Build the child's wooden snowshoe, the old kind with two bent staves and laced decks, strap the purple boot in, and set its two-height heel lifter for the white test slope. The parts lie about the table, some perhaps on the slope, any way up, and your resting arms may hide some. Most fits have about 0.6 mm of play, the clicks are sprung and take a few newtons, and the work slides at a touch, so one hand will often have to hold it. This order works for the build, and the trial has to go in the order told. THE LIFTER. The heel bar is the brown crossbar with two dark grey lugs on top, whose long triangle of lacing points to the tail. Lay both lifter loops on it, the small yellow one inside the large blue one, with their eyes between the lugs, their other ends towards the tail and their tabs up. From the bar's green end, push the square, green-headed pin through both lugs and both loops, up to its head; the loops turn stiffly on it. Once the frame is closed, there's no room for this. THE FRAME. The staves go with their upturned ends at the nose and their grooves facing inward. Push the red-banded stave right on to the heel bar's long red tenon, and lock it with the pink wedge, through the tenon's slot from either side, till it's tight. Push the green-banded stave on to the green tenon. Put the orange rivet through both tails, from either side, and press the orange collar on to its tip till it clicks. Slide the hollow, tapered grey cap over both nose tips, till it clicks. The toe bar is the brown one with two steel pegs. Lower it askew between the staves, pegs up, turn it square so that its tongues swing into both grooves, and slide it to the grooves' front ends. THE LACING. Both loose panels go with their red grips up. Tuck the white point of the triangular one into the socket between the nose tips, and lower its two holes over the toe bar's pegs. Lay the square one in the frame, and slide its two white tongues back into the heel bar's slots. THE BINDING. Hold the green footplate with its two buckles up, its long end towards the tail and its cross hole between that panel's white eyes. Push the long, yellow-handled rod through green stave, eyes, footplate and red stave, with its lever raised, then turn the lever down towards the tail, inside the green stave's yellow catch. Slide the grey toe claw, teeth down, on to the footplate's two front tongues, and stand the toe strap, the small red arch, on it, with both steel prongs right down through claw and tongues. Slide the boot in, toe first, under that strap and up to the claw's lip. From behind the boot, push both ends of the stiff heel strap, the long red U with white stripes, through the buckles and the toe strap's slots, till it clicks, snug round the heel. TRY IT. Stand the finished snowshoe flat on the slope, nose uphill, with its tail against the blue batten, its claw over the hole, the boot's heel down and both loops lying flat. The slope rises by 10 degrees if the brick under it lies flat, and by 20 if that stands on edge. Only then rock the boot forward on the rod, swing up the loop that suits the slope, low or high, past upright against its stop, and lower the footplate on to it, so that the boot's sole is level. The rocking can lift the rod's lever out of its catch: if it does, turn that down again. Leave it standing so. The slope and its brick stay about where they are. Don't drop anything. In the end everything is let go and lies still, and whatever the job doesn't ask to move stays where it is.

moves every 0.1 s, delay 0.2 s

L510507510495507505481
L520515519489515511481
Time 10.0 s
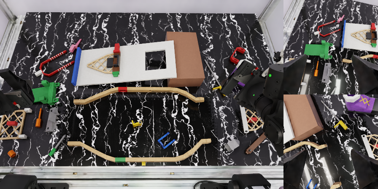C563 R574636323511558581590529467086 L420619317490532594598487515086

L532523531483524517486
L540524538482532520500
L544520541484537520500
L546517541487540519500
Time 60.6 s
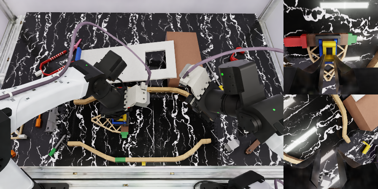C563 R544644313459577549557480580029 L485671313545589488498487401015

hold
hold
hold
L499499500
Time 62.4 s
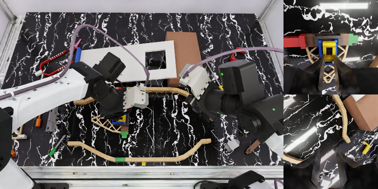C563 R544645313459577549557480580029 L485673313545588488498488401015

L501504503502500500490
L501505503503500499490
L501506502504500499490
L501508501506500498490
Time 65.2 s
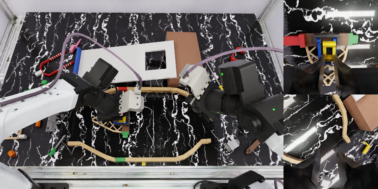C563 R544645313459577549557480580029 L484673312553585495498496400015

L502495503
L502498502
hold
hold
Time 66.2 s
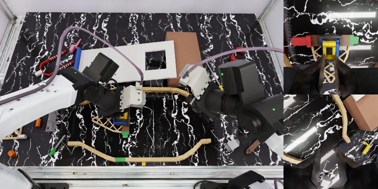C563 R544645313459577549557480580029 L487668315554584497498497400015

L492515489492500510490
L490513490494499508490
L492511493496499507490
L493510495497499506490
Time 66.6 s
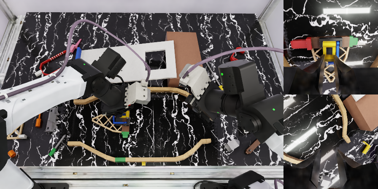C563 R544645313459577549557480580029 L487669314549587490497490401015

L494510496498499505490
L496509497498499505490
L497507497499499503490
L498505498
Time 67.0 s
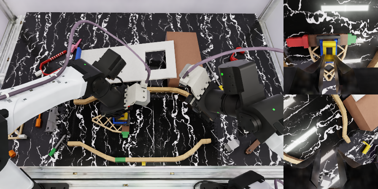C563 R544645313459577549557480580029 L486670313546588489498489401015

L499502499
hold
hold
L499501499499500500490
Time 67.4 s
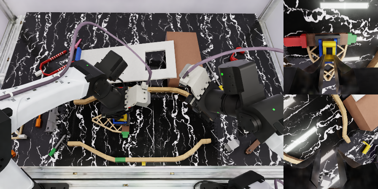C563 R544645313459577549557480580029 L486671313545589489499488401015

hold
L500504499
L500507499
L500508499
L500509500
L501507501
L501505501
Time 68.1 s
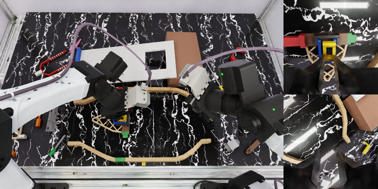C563 R544645313459577549557480580029 L485672313544589488499487401015

L501503502
L501503502
L501503503
L501503504
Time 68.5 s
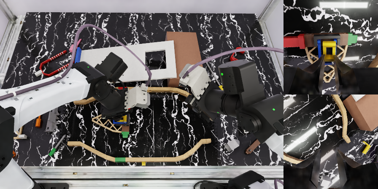C563 R544645313459577549557480580029 L486673313544589488499487401015

L501503504
L501503504
L501503504501500499490
L501504504502500498490
L502505504503500498490
L502506503504500497490
L502507502507500496490
L501508502510500495490
L502509502510500495490
L503510501510500496490
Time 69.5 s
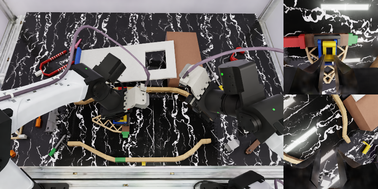C563 R544645313459577549557480580029 L486673313548587492499491400015

L503509502507500498490
L503509502505500500490
L502509502504500501490
L501509501503500502490
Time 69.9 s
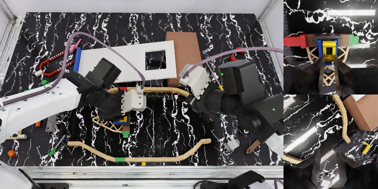C563 R544645313459577549557480580029 L486673313552585497499497400015

L499509499502500503490
L498509499501500503490
L498509498501500503490
L498509498501500503490
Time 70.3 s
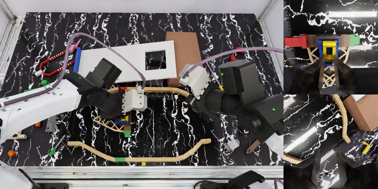C563 R544645313459577549557480580029 L487673313553585498499498400015

L498504499
L499500499500500502490
L499495499500500501490
L500491500500500500490
L500491500
L500491499
L500491500
L500492500
L500492500
L500492500
L500492500
L501492501
L501494501
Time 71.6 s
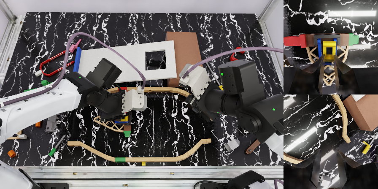C563 R544645313459577549557480580029 L487673313552585497499497400015

L501495501
L501495501
L501495502
L501496501
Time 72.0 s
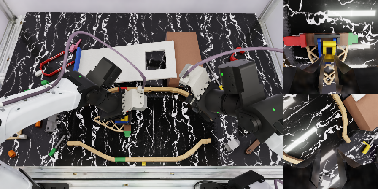C563 R544645313459577549557480580029 L487672313552585497499497400015

L501498501
hold
hold
hold
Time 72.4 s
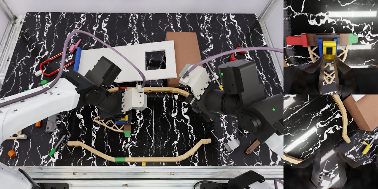C563 R544645313459577549557480580029 L487671313553585498499498400015

L501501501497500503490
L501501501494500506490
L501502501491499509490
L499509497488499513490
L494515491488499512490
L492515489490499510490
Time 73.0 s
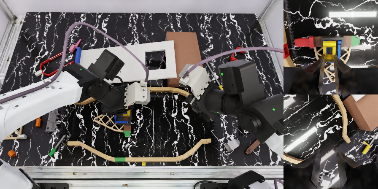C563 R544645313459577549557480580029 L489668316551586496499496400015

L491513488493499507490
L494510491495499505490
L496510494496499504490
L497510494496499504490
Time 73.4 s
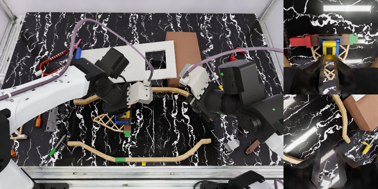C563 R544645313459577549557480580029 L488669315547588492500491400015

L497509495496500503490
L498507496497500503490
L499503498
hold
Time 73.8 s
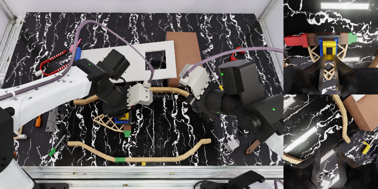C563 R544645313459577549557480580029 L487671314544589489501487401015

L501499501
L501499502
L501499502
hold
hold
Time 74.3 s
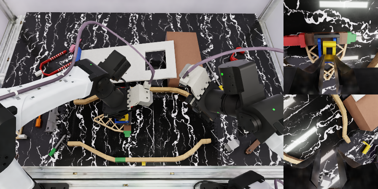C563 R544645313459577549557480580029 L487671313543589489501487401015

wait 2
L500501499
hold
L500502499
L500504499
L500506499
L500507499
L500507499
L499506499
L499505499
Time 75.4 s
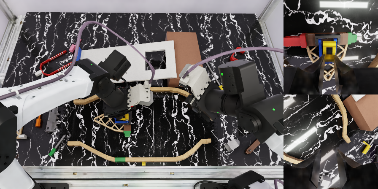C563 R544645313459577549557480580029 L487672314543589489501487401015

L499506500
L499506500
L498505500
L498504501
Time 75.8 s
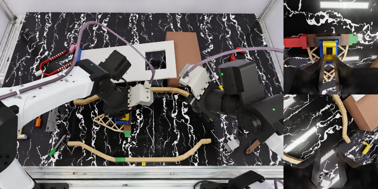C563 R544645313459577549557480580029 L488672314544589489501488401015

L498503501
L498504501501500499490
L498505501
L498506500503500498490
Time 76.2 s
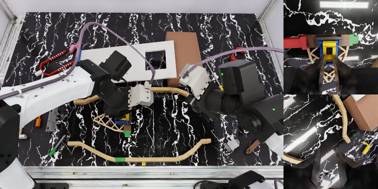C563 R544645313459577549557480580029 L488673314543589489501487401015

L499505501504500497490
L499503501507500496490
L500500501509499494490
L501500500510499494490
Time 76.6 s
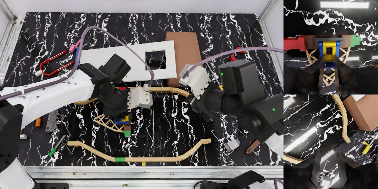C563 R544645313459577549557480580029 L487675314544589490501488401015

L502500500510499495490
L502500500507499497490
L502499501504500498490
L502499501
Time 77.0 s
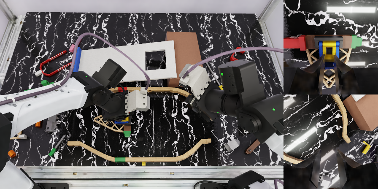C563 R544645313459577549557480580029 L487676313549587498501497400015

L502499501
L502499501
L502499501
L502499501
L502499501
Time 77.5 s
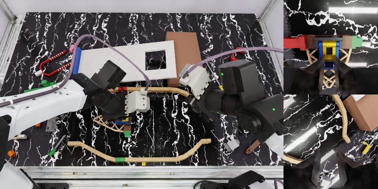C563 R544645313459577549557480580029 L487676313549587499501498400015

hold
hold
hold
R500500500500500500506 L501499500501500500515
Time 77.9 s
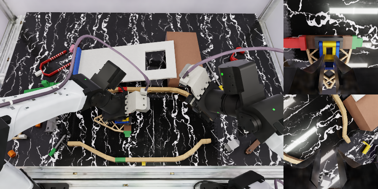C563 R544645313459577549557480580029 L487676314549587499501499400015

R500500500500500500507 L501499500501500500515
R500500500500500500505 L500499500501500500513
L498500497
L497500496
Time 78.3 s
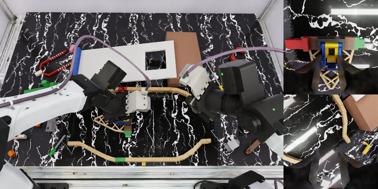C563 R544645313459577549557480580035 L488676314550586501501501400029

L497500497
L497500497
L497500497
L497500497
R488506505493505502500 L493492497
R475512511486510503500 L488483497
R459519518477519504500 L481472498499499500500
R450521523474525503500 L477464502501498499500
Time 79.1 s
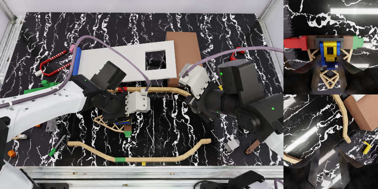C563 R542646314459579545558484580035 L487675313549587499501499400029

R447523524472532501500 L467472496501489499500
R448521524473535499500 L458483489501480500500
R450523521473537496500 L448496477500470501500
R453525517472538493500 L440504473499463503500
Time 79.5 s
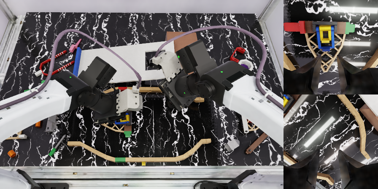C563 R523654323465589529573507568035 L478667309549587503507499400029

R455526514473539489500 L439506476499458502500
R456526511474539486500 L439505479501456502500
R462525508477537483500 L438506478500454501500
R467524504478535481500 L437507475500454502500
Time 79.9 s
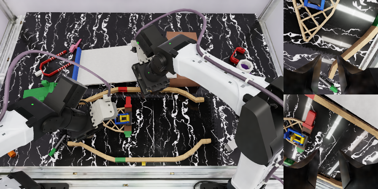C563 R503663333475596515591517538035 L459668297544588518541499409029

R480519498482529481500 L438507474499456502500
R491514493484525481500 L440508473498458502500
R507508485487517483500 L449508476496465502500
R516502482490511485500 L458507478496472502500
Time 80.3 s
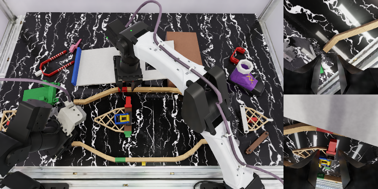C563 R487670341486599506599513510035 L441669289533586539576501435029

R523501478492506487500 L475506485495484502500
R521498482494504489500 L487504492496492502500
R516499488497502491500 L495502498497497502500
R513493491499501493500 L497501501
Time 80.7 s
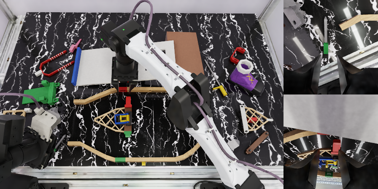C563 R488673338493600499600507501035 L431671284523587544589500454029

R510492493499501494500 L497500503
R507492494500500496500 L497500503
R504492496 L498500504
R501496499 L499499504
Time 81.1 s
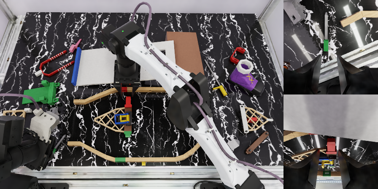C563 R491672337499600498600501500035 L431671283522588542589500455029

R500497500 L499498505
L500497505
L500497505
L501497504
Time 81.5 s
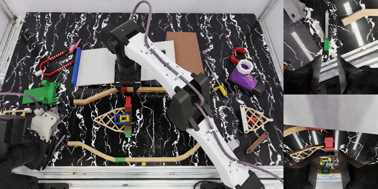C563 R491671336500600499600500500035 L430672283521589541589500455029

L500497503
L501498502
L500498501
L501498501
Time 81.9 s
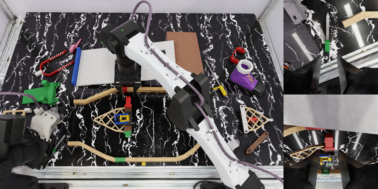C563 R491671336500600499600500500035 L431671284521588542589500455029

hold
hold
hold
hold
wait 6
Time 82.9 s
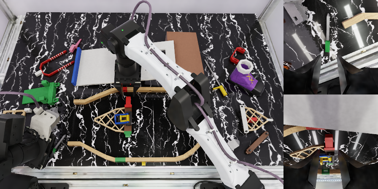C563 R491671336500600499600500500035 L431671284521588543590500456029

R499509502 L498508501500502499500
R499515503500500501500 L497514502500504499500
R499518503 L498517501500505499500
R501519501 L501521499499506499500
R499513503 L504521498498507499500
R498510503 L505519499498505499500
R498507502 L504518499498504499500
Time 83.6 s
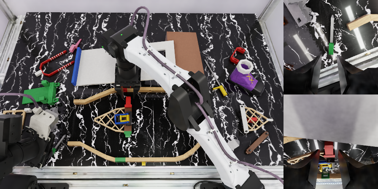C563 R491677336501600498600499500035 L429674286521587544589501455029

R499505501 L504518498499504499500
R501504500 L504518498499503499500
R501504500 L504518498498503499500
R502503499 L504515498498503499500
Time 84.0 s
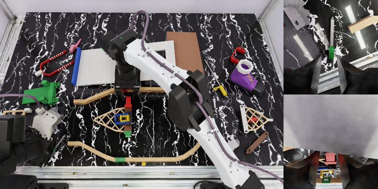C563 R490680337500600499600500500035 L429677287521587544589501455029

L504513497498503499500
R502499499 L504511495498503499500
R502498499 L504510494498503499500
R502498498 L503510493498503499500
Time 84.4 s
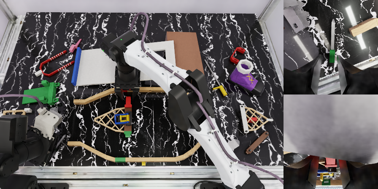C563 R490681337499600499600501500035 L429678288521587544589502455029

R502498498 L503510493498503499500
R501499498 L503508494498503499500
L503503497
L503500499
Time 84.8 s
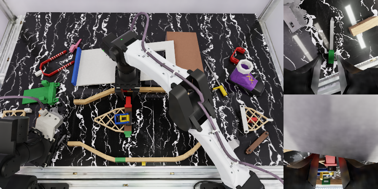C563 R490680337499600499600501500035 L430680286521588542589500454029

L502500500
hold
hold
hold
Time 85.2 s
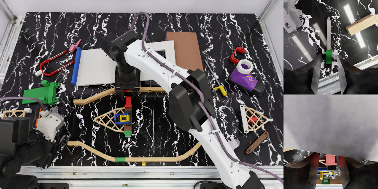C563 R490680337499600499600501500035 L431680286523588542588500452029

hold
R501501500500500500473 L499500500500499500471
R501501500500500500473 L499501500500499500471
R500500500500500500481 L499500500500500500482
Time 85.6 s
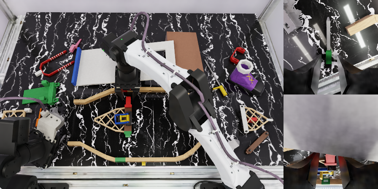C563 R491681337499600499600501500027 L431680286523588542588500452018

R500500501501500500489 L499500500500499500491
R500500501501500500489 L499500499500499500491
R500500501500500500489 L499500499499499500491
R499499501
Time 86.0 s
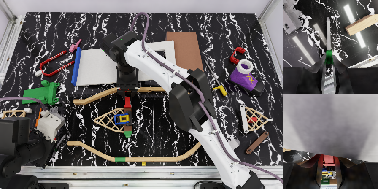C563 R491681336499600499600501501019 L431680286523588542588500452010

R499499500
R499499501
R499500501
hold
R499499501
R499499501
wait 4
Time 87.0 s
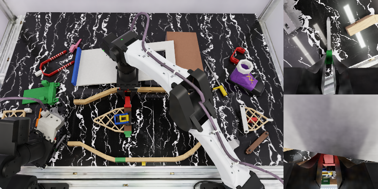C563 R490680337498600500600502501019 L431680286523588542588500452010

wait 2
L501488499
L502475499
L516456500501497500491
L528441504503493499491
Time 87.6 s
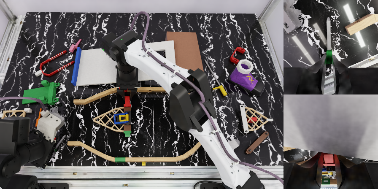C563 R490680337498600500600502501019 L430680285523588541588499452010

L545441503503488499491
L549447503501479499491
L556466504500471500491
L561479508502466500491
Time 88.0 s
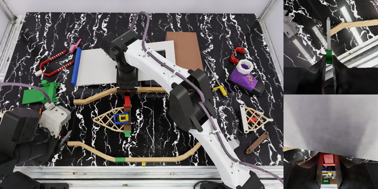C563 R490680337498600500600502501019 L445661285527588540585498447010

L566489513506464499491
L571491516509464496491
L574500520512466493491
L575509520513469491491
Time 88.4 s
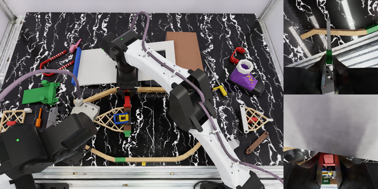C563 R490680337498600500600502501019 L464660283509592537594504466010

L565525518513474490491
L556536515512478491491
L544533514511483491491
L538525513511487491491
